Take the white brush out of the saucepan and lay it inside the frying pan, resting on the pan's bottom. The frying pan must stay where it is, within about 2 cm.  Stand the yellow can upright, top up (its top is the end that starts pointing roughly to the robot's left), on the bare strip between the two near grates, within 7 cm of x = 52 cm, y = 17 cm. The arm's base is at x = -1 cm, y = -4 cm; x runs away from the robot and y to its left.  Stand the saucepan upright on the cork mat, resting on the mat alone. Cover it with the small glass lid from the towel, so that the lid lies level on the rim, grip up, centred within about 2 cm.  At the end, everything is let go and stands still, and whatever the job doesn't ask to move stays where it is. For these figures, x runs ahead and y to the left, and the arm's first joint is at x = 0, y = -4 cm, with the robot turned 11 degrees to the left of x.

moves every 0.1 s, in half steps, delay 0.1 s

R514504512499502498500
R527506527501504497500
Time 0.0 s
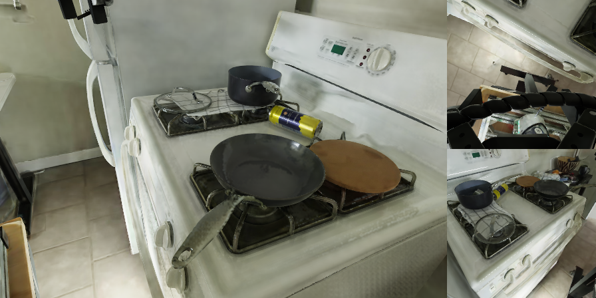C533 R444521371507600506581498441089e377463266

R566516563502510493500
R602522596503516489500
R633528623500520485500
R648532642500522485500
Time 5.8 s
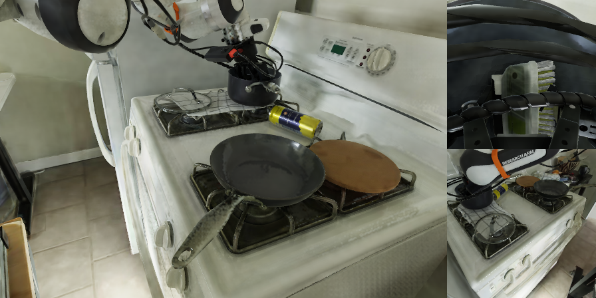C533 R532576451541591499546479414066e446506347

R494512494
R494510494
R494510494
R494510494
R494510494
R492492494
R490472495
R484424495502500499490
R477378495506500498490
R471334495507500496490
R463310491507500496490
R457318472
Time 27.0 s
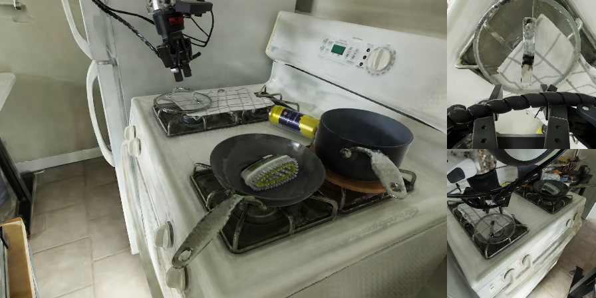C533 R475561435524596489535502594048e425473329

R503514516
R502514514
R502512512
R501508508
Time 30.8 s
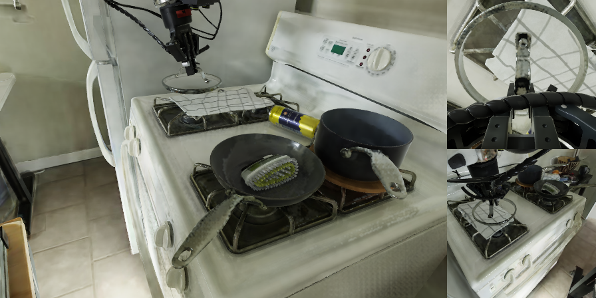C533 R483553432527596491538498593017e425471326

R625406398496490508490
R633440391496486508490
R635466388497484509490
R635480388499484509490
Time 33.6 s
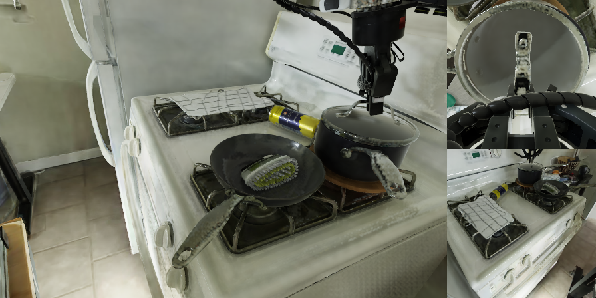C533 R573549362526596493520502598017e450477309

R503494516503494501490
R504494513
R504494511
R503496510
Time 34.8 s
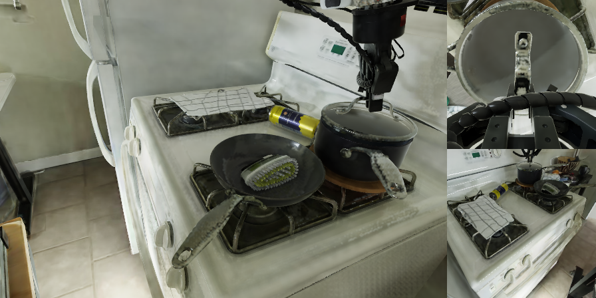C533 R573548364526597495517500598017e451478309

hold
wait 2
R498504501
R498510501
R498510501500500500529
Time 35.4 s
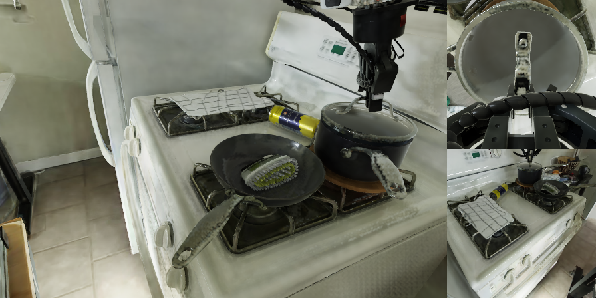C533 R573548364525597495517500598017e451478309

R497508499500500500529
R499508498500500500529
R497508499500500500519
R492492496500500500510
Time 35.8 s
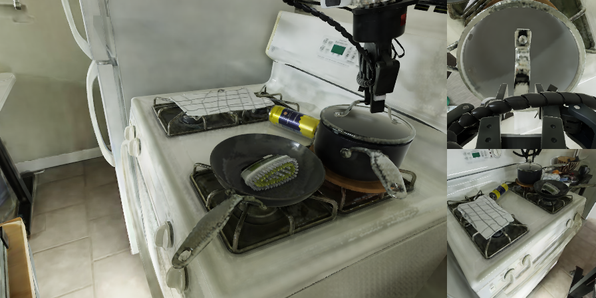C533 R573548364526597495517500598040e451478309

R490472495
R481442500
R471416503
R461428535501508496507
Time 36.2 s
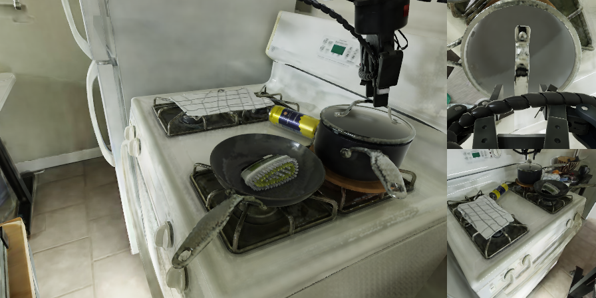C533 R573543364526596495518500598046e450477309

R455452564501518489507
R445492612501532483514
R440520641499540477509
R438534662499546471517
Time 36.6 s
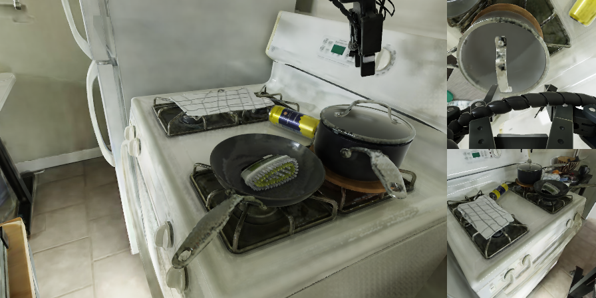C533 R567534376531595495524497597059e446475312

R443540671500550468511
R453540668502550466517
R464538665502550466509
R476558644502550466515
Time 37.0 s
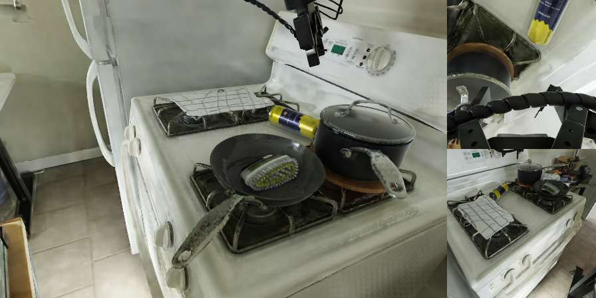C533 R554538403541590488544492590078e443479324

R487580630502550466507
R503608589501542470505
R516628556500536475500
R524608524500526479500
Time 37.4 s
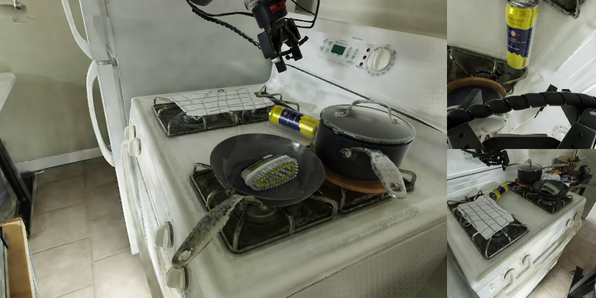C533 R547550421549585479560485579090e443491338

R527580506501520483500
R526540502504512486500
R523512505505506488500
R519500507503504489500
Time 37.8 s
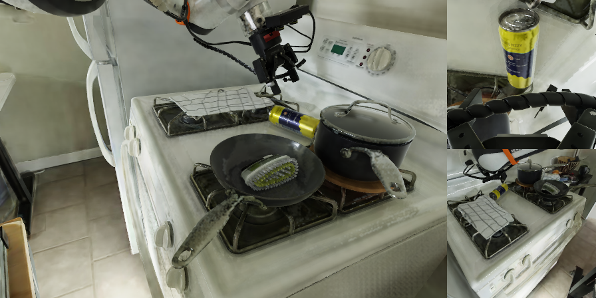C533 R549563422550582473566484574090e444498343

R516498505503502491500
R514504506503502491500
R514506504501502491500
R511508503502502493500
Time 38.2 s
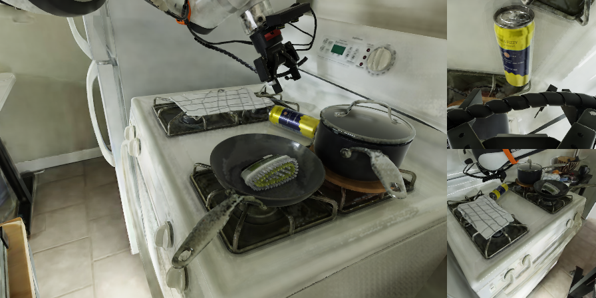C533 R550562423552582474566482573090e444499343

R507508502
R503506501
hold
hold
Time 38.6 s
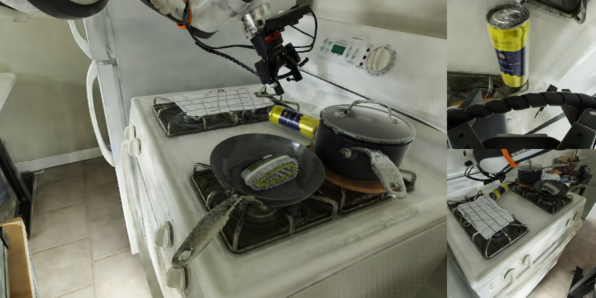C533 R551563423554580474566479572090e444499344

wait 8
R499498498
R499518496494500494500
R501538496488500489500
R503564497486500483500
R504582501486500483500
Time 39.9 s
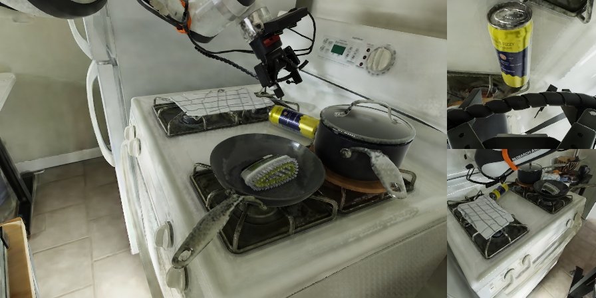C533 R551565423556578472565480573090e444500345

R511592501490500488500
R515592500494500494500
R519576500
R519562500
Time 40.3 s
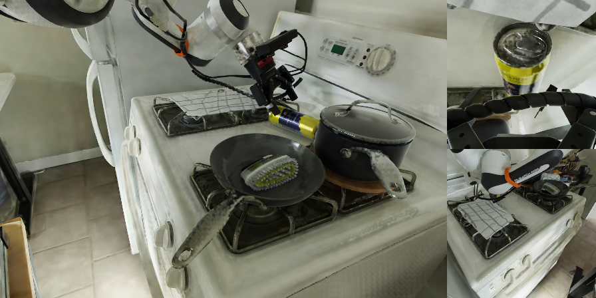C533 R551578422560574468564481574090e443503347

R516542503
R513530507
R511518507
R511512507
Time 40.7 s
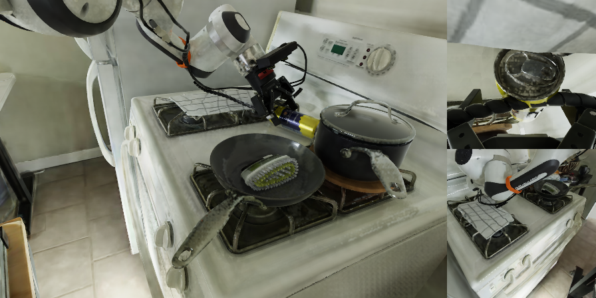C533 R552584421560573467564481574090e444506348

R511510507501500497460
R511510507501500497460
R510510505501500497460
R508510506501500497460
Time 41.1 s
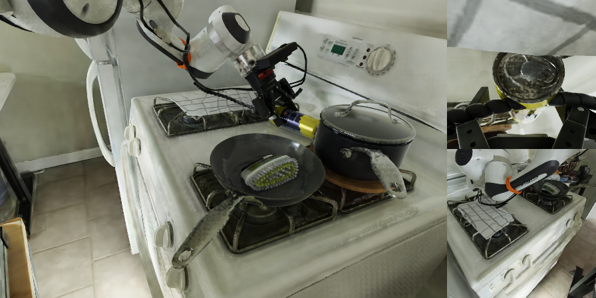C533 R552584421560573468564480574072e444506348

R508506504502500499460
R506504505500502500460
R505504503500502500460
R503504503500502500460
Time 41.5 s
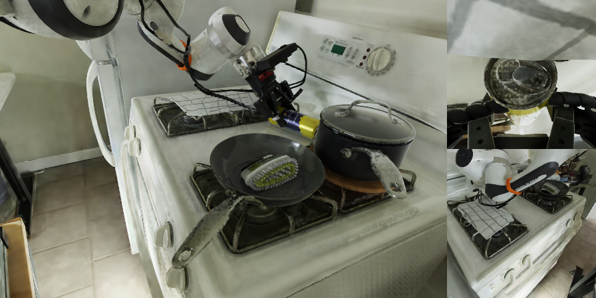C533 R553585422561572468563479574058e444507348

R500486500506506500490
R497468499513512500490
R493426498527524498490
R491382497539534498490
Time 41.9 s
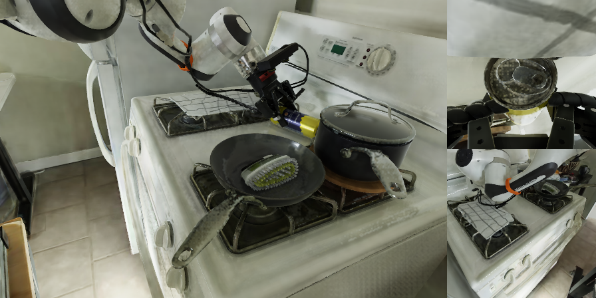C533 R554584422561573469566476571058e445507348

R469362487555546495490
R445358471565554494490
R411388451575562493490
R382424432582568495490
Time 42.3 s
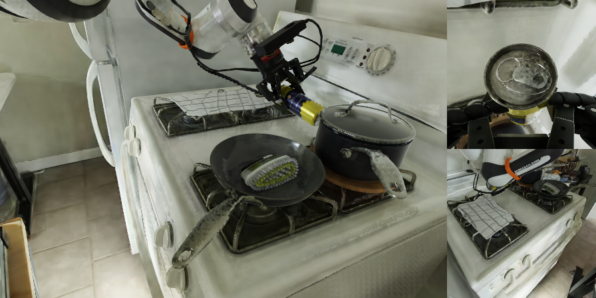C533 R553567423559578477578452540058e442496342

R357454413587570496490
R342470399587572496490
R333476389589574495490
R329480384588574493490
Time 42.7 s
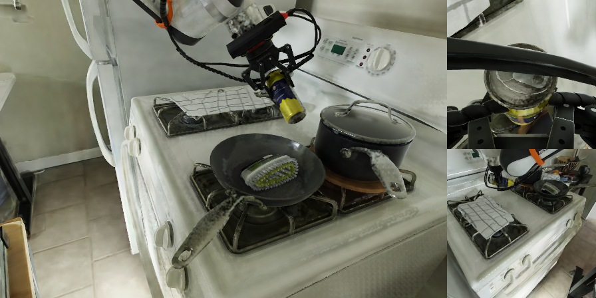C533 R542563418558581491581441492058e435480332

R337478388586570492490
R368480408561550495490
R379480415560546498490
R408480435546534498490
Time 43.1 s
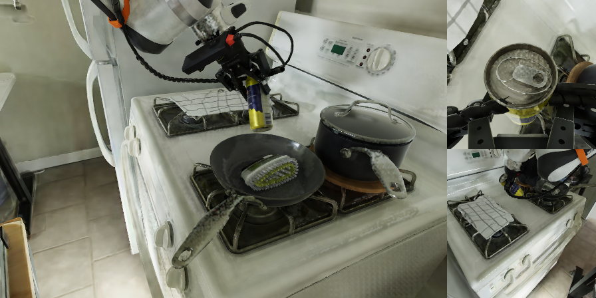C533 R525562407561579502566450444058e423466317

R409480437551538494490
R422480445542530495490
R412478442551538494490
R423478449542532495490
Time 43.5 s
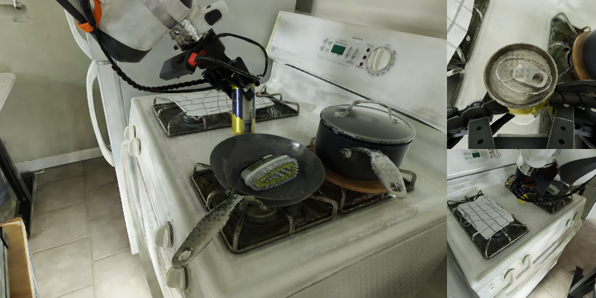C533 R516562401564576508552465422058e418461308

R415478445551538494490
R408480441558544492490
R414490446554540491490
R421498449544534494490
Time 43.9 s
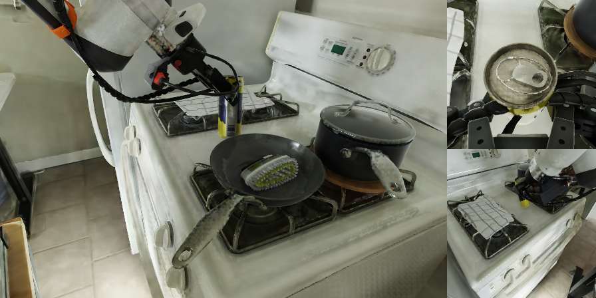C533 R508561396569571513532485406058e414459301

R439510459528520495490
R458520465516510497490
R471520474507504496490
R479518479
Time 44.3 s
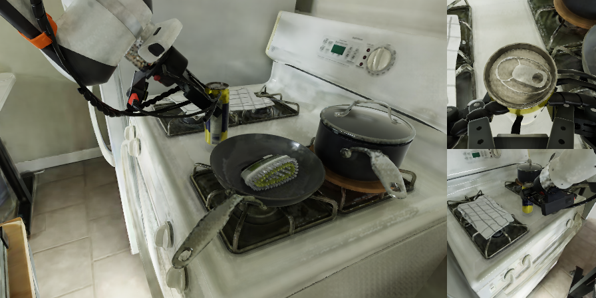C533 R501566393572568515521499402058e411458297

R483512486
R486508490
R487500492
R487498492
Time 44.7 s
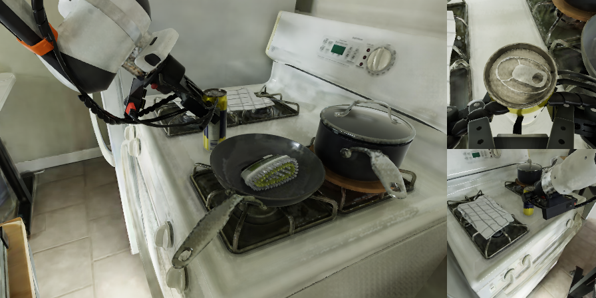C533 R500568392573567515520500402058e411458298

R487498492
R487498492
R487498492
R487498492
R487498492
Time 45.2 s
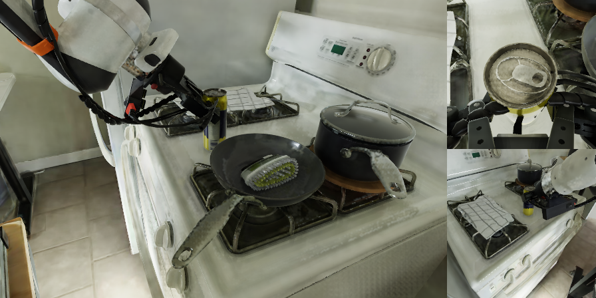C533 R500568392573567515520500402058e411458298

R488498489
R490498488
R494498487
R497498490
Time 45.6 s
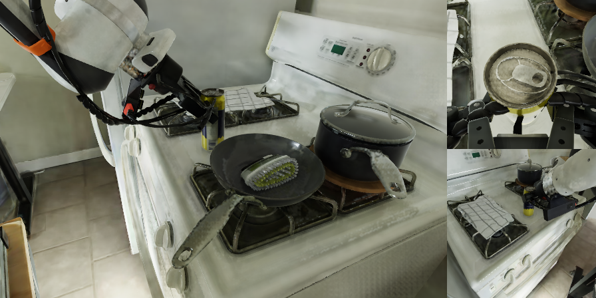C533 R498568391573567516521500402058e411458297

R500498494
R503498497
R504498499
R504498501
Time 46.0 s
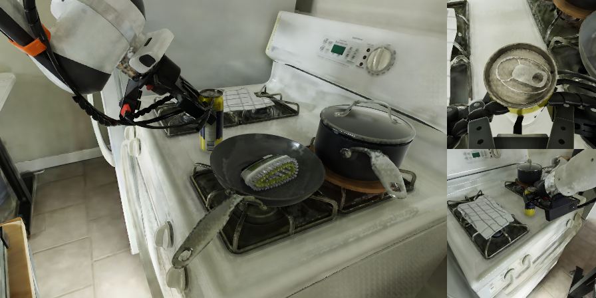C533 R498568390573567516521500402058e410458296

R504498501
R504498501
R504498501
R503498501
R503498501
R503498501
R503498503
R503506503
R501512504
R501512504498500501532
R501512504500500500532
R501512504501500502532
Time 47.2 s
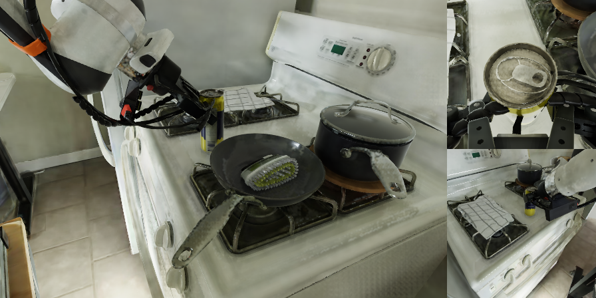C533 R498568390573567515521500402062e410458296

R499512504501500502523
R486498502501500502514
R473484500501500502505
R439444492
